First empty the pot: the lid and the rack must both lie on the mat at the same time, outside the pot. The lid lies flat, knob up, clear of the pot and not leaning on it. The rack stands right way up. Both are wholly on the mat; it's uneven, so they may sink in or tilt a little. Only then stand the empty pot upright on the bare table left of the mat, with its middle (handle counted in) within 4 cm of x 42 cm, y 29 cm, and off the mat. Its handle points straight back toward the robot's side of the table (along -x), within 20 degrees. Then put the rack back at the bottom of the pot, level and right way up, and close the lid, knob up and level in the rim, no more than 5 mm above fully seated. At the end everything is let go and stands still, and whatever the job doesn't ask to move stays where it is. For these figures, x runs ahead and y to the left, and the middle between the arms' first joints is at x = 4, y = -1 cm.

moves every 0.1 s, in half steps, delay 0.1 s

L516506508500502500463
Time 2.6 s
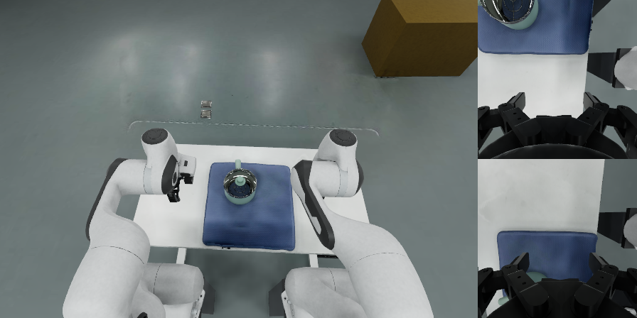C558 R568716351501600503496503400085e563633231 L441718352500600500497500400085e439633234

L530510518500504500463
L560520534500506500466
L575524546500508500476
L595530555500510500485
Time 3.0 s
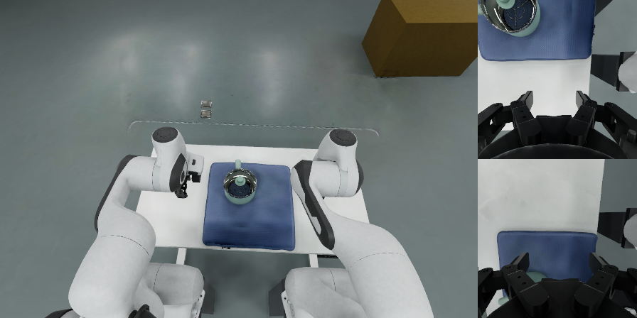C558 R568716351501600503496503400085e563633231 L452721357499600500492500400054e439630242

L599532559499512497494
L603534561499512497500
L601534560500512500500
L601536560500512500500
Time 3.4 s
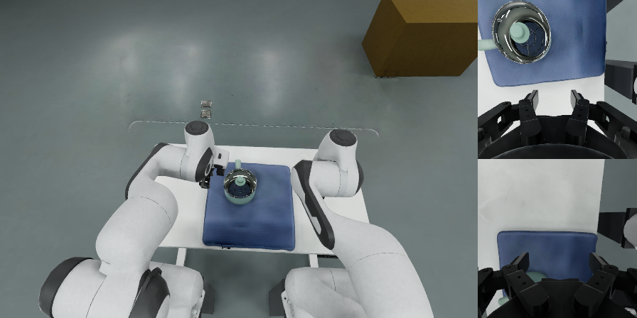C558 R568716351501600503496503400085e563633231 L473729369500600500483500402048e442626260

L599540559500510500500
L586544554500510500500
L576546548500510500500
L554536533500506500500
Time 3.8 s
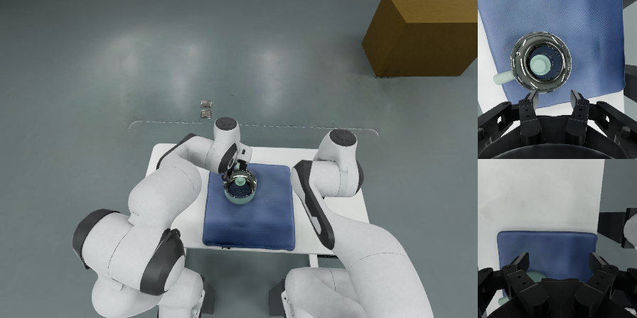C558 R568716351501600503496503400085e563633231 L492738379501600500474500403048e447626279

L535528526500504500500
L518518513
L514512509502502501500
L507506505
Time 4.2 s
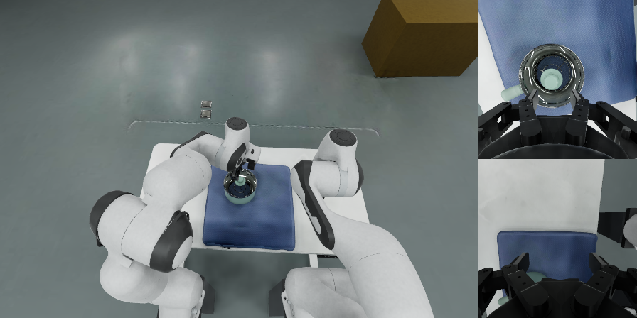C558 R568716351501600503496503400085e563633231 L498743383501600500472500404048e449627287

L503500503
hold
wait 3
L508514501
L518528505497500501500
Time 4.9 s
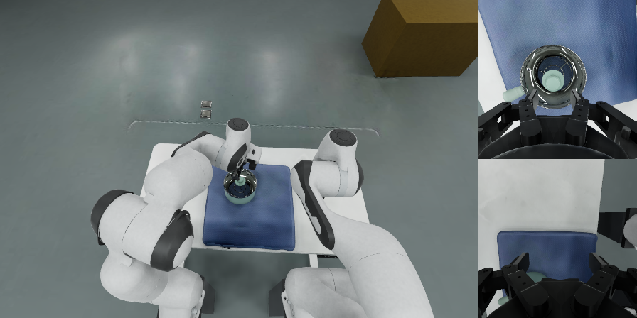C558 R568716351501600503496503400085e563633231 L498743383500600500472500404048e450628289

L516548504
L507556505
L499546502
L500534500
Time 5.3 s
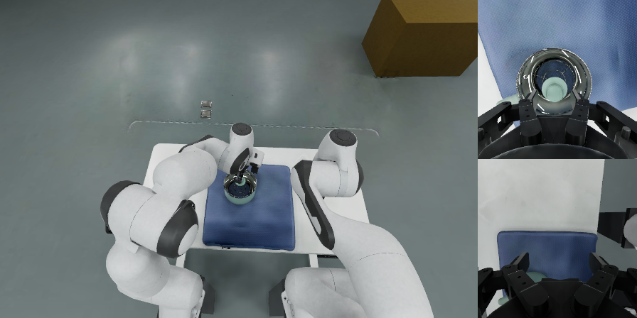C558 R568716351501600503496503400085e563633231 L500754383500600499472499404048e451630294

L500518500
L500514500
L500510500
L499508502
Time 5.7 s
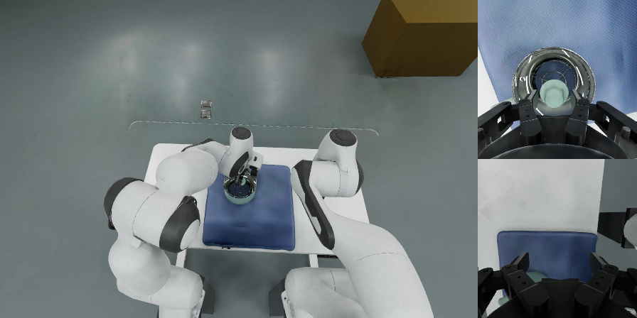C558 R568716351501600503496503400085e563633231 L500757383500600499472499404048e451630297

L500504500501500498460
L500502500501500498460
L500500500500500500460
L500500500500500500464
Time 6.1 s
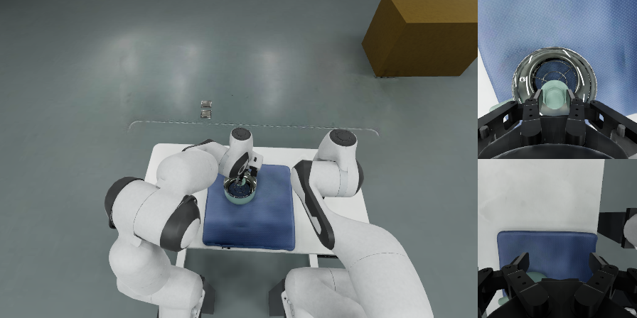C558 R568716351501600503496503400085e563633231 L500757384500600499472499404029e452631297

L500500500500500500471
L500500500500500500471
L500482500500500500471
L500464500
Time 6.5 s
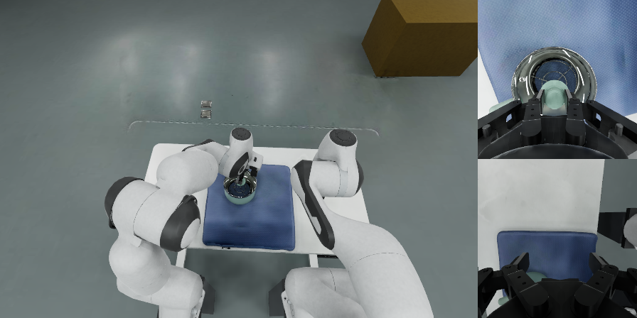C558 R568716351501600503496503400085e563633231 L500757384500600499472499404029e451630295

L490442475500510500490
L481436450501518498490
L464464409499528497490
L454490390499536497490
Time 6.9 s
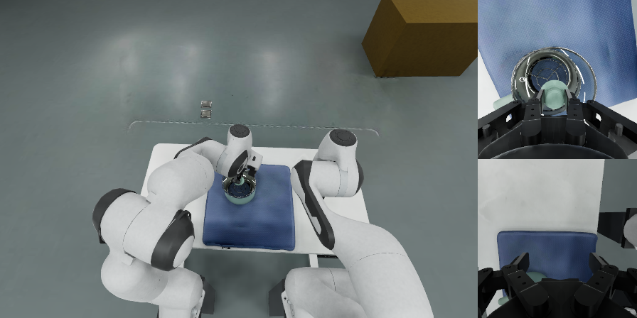C558 R568716351501600503496503400085e563633231 L496746375500600499460499408029e448627282

L451506381499538497490
L453500388501538496490
L456516396501536496490
L459540401500534496490
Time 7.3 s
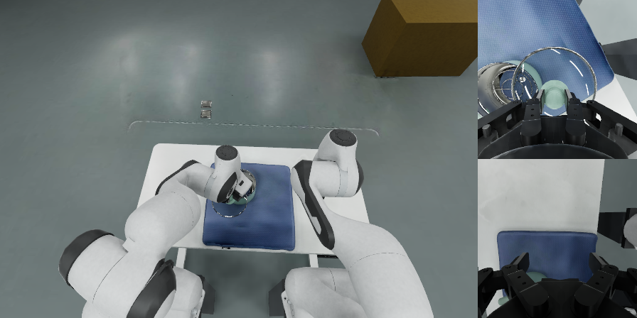C558 R568716351501600503496503400085e563633231 L486747351500600498435499424029e443625263

L477582438500522496490
L491604473501510496490
L503602499
L506584502
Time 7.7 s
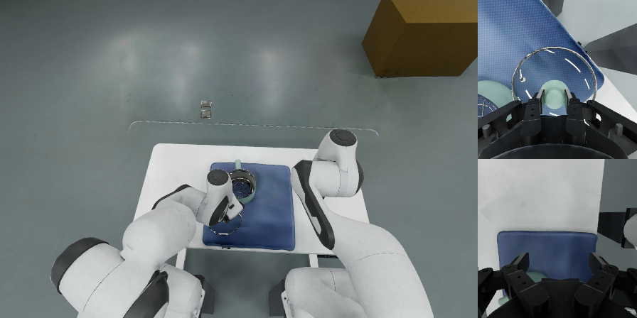C558 R568716351501600503496503400085e563633231 L482767341501600497428499431029e443626264

L503550503
L499536504
L499524502
L499518502
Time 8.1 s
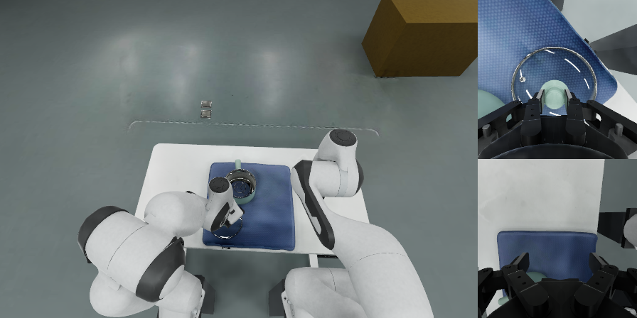C558 R568716351501600503496503400085e563633231 L483776342502600498428500431029e447626276

L501510503
L499506502
hold
hold
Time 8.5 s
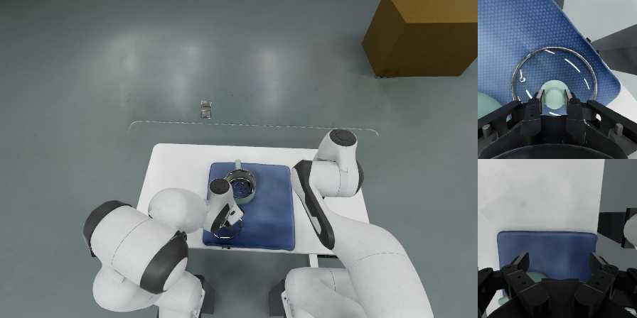C558 R568716351501600503496503400085e563633231 L483777342502600498428500431029e448626279

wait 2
R485508507500500500479 L499502502500500500519
R469518514500500500479 L499502502500500500519
R440536529500500500482 L499500502500500500519
R423546539498500499492 L500500500500500500512
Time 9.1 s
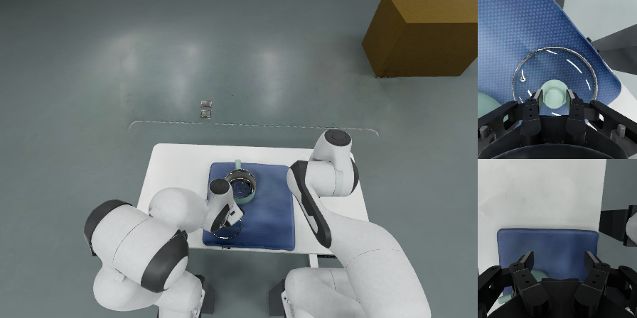C558 R562719354501600503497503400064e563631236 L483778342502600498428500431044e448626278

R407554548 L500478500
R402556550 L500458500
R399556551499500502500 L486424510500506500500
R398556549 L473408520500512500500
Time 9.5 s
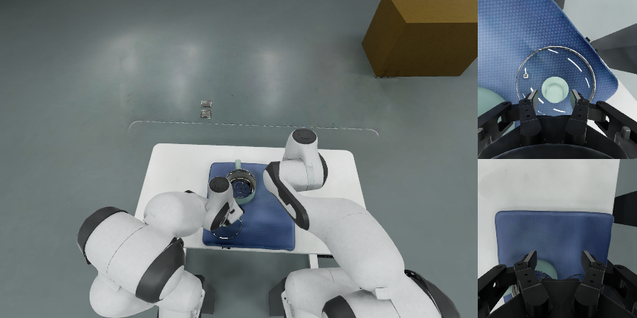C558 R541731363501600502497502400064e561627252 L482770343501600499426500432048e445625272

R399556551 L440426552500524500500
R399558551497500501500 L413456576499538502500
R404562551 L403482585499540502500
R405564552 L414482579500538500500
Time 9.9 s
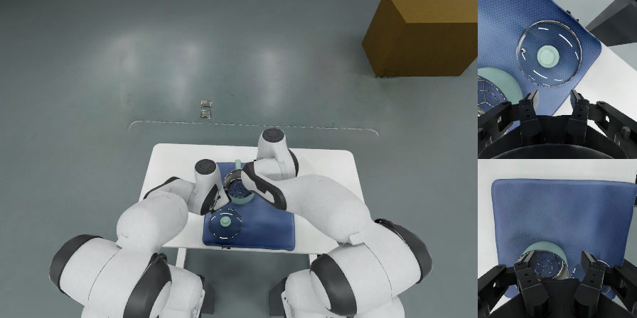C558 R520743373500600501497501400064e558626274 L466759357500600500412500452048e441625266

R414564546 L443480555500528500500
R420560542 L455486541498520499500
R443546532 L476494523498514499500
R458534525 L486494514498508499500
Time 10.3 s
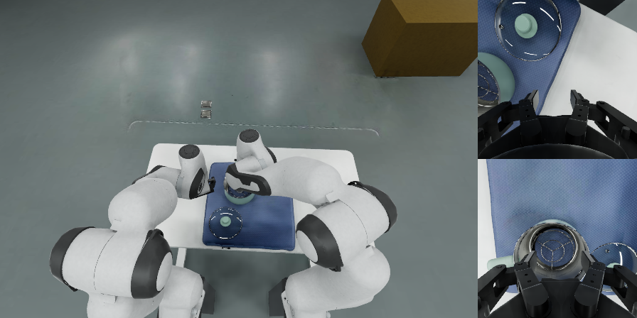C558 R504756382500600501497501400064e554630292 L456756367501600500406501467048e440625271

R478518513 L495496502
R484512509498500499500
R494506504
R499502504
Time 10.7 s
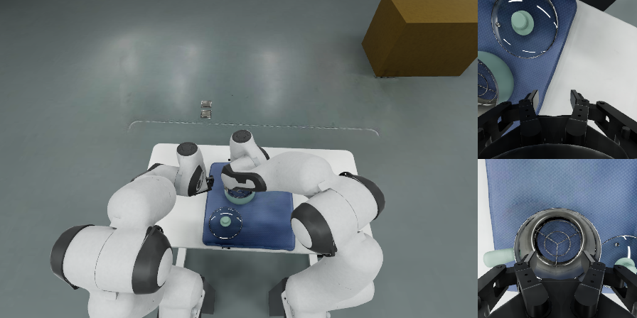C558 R500759383500600500497500400064e553632298 L455756367500600499405500468048e440625272

hold
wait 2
R500520500503504503500
R500542500504508506500
R498574499505510508500
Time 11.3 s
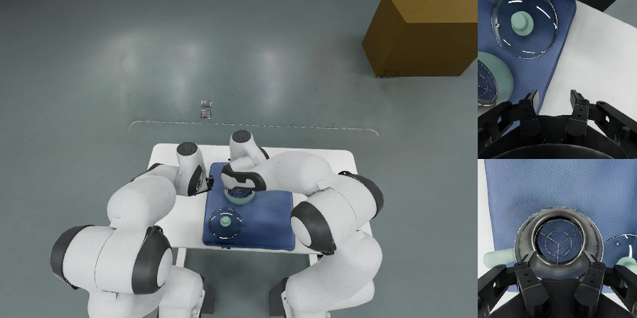C558 R500762383498600501494501400064e553634301 L455756367501600499405500468048e439625272

R497588503505508508500
R496574505504504506500
R497554503
R497528503
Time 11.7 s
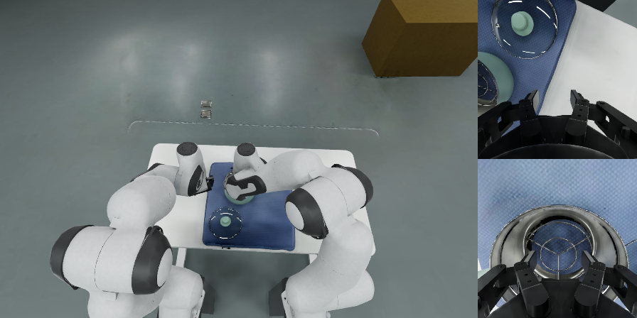C558 R500778383494600503491503400064e552638309 L455756367501600499405500468048e439625272

R497518503
R499514502
R499512502
R497506501
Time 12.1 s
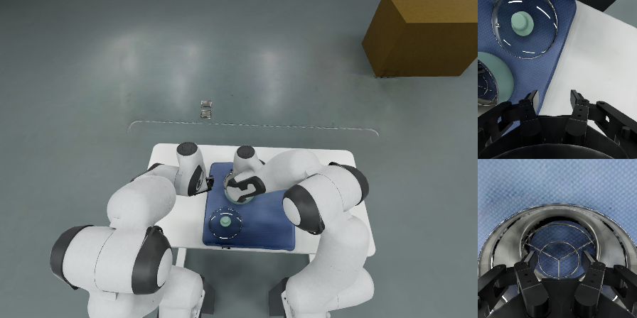C558 R500781384495600503491503400064e551640311 L455756367501600499405500468048e439625272

R497502501
R499500502500500500460
R501500503500500500460
R500500500500500500460
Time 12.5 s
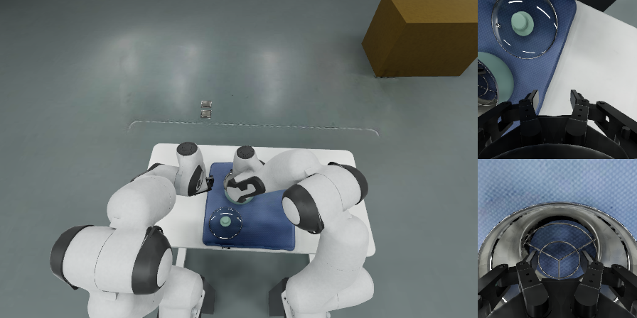C558 R499781384495600504491503400056e551640312 L455756367501600499405500468048e439625272

R500502500500500500460
R500502500500500500460
R500502500500500500460
R500482500
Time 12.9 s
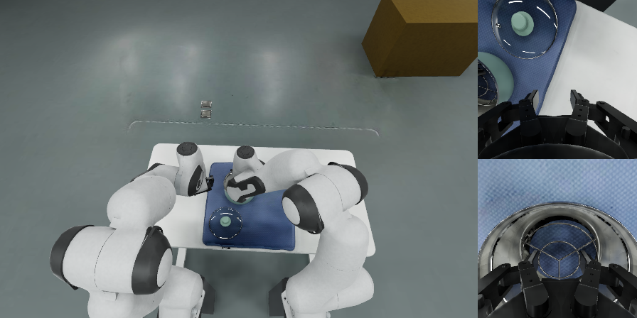C558 R500781384495600503491503400056e551639311 L455756367501600499405500468048e439625272

R503462499
R504422495
R507398492
R511382487
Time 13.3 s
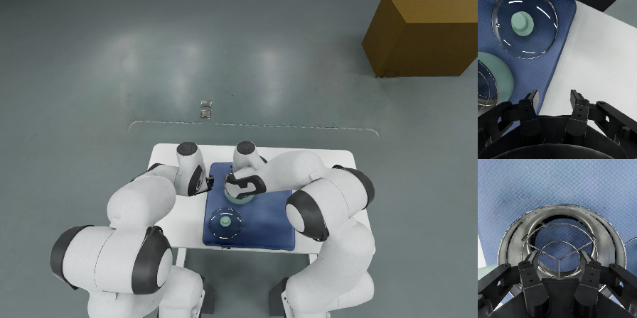C558 R500767384495600504490504401056e553635302 L455756367501600499405500468048e439625272

R515378482
R541412449496498499490
R565444418497496497490
R582484396497496497490
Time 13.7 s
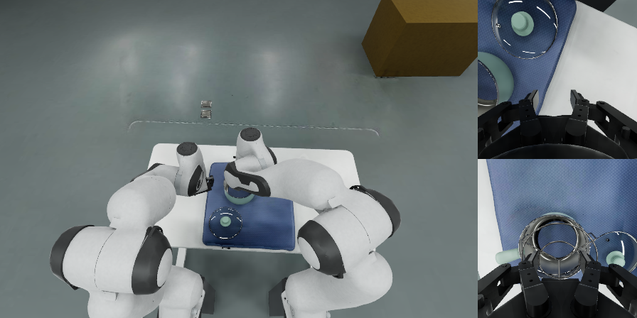C558 R508748375497600502492502400056e556628281 L455756367501600499405500468048e439625272

R581496398499496497490
R581502400499496497490
R581502400499496497490
R577518399499496497490
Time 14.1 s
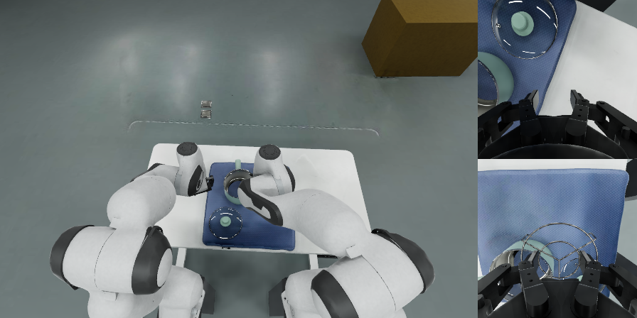C558 R526748354500600501495501400056e559626258 L455756367501600499405500468048e439625272

R575534404499496497490
R557576430498496499490 L515500510502504501486
R540604451 L532500518502508501486
R517612479 L559502535500516500489
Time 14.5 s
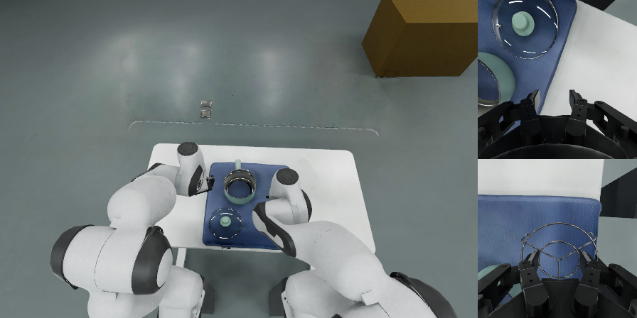C558 R538761338501600499497499400056e561628249 L458755368501600500404501471035e440625274

R506598496 L575502546498520499500
R497566507 L585502552498522499500
R500548504 L584500549499522502500
R501528503 L562500539499516502500
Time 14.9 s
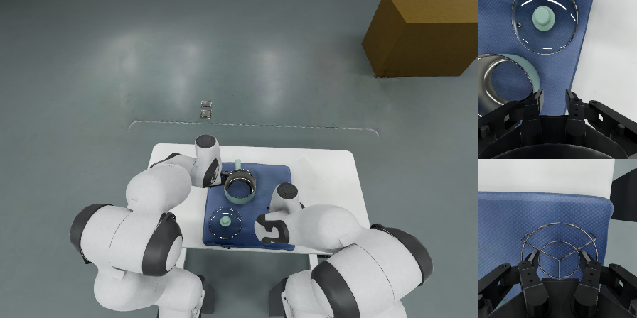C558 R539777337501600499497499400056e559625268 L475755378501600500401501487034e444626283

R500520500 L542500529499510502500
R499512502 L520500516500506500500
R499510502 L515500510500506500500
R501504503 L509502505
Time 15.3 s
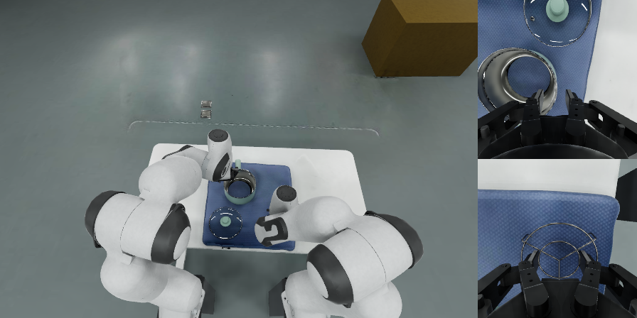C558 R539780337501600499497499400056e558626274 L482755382501600500400501494034e447628289

L503502503
hold
hold
hold
R500500500501500498514
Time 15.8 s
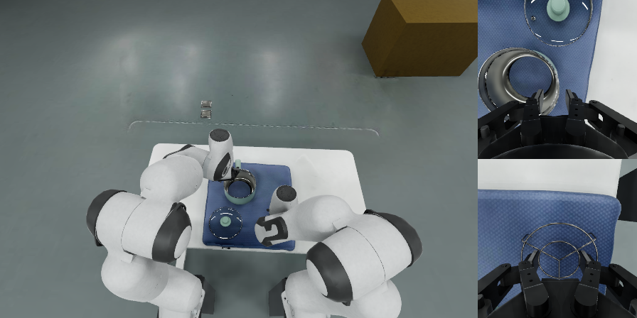C558 R539780337501600499497500400056e558626274 L482755382501600500400501494034e447628289

R500500500501500498508
R500500500500500500508
hold
R500484500
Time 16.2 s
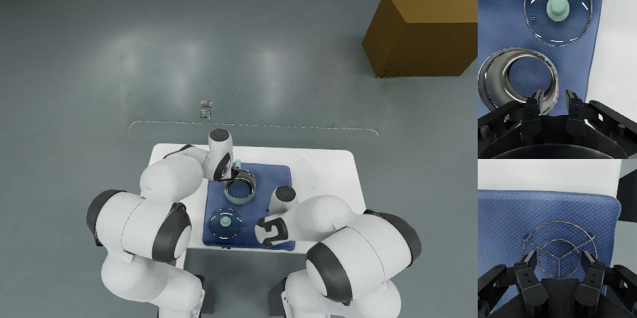C558 R539780338501600500497500400064e558626272 L482756382501600500400501494034e447628289

R498466499
R496438511
R495426524
R491452567499500502460 L497518501
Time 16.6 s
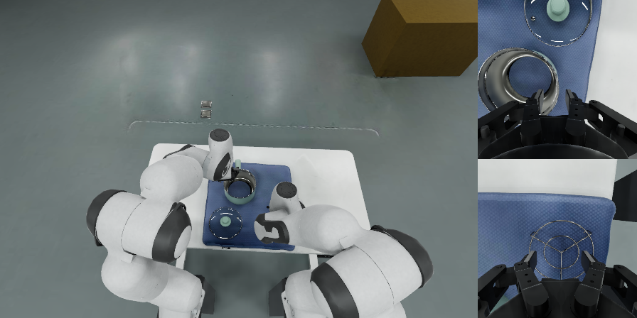C558 R539770340502600500497500400064e559625268 L482756382501600500400501494034e447628290

R489484603499500502460 L494534500
R491526614497500501460 L491558501
R491542603497500501460 L491566501
R491552558500500500460 L495554502
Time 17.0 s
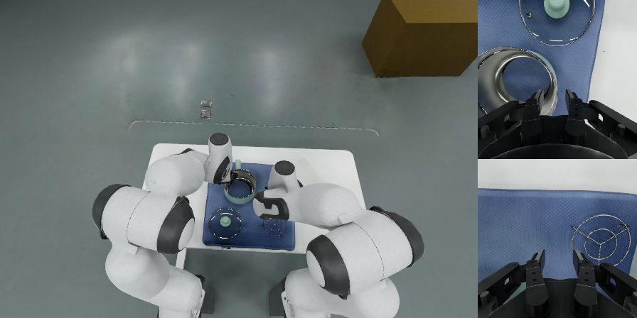C558 R537772361500600499497499400031e559627281 L481766382501600499400501494034e449630295

R494558528502500501469 L499538502
R500550504502500501479 L499520502
R501536503502500501488 L498516499
R501520503 L498512499
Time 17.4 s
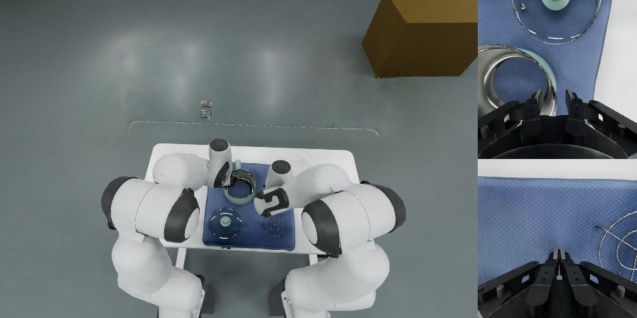C558 R536782364500600500497500400001e560631296 L481772382501600499400501494034e450631300

R499514502 L499508502
R499510502 L499502502501500503466
R499506502 L499500502499500502466
R499506502 L500500500500500500470
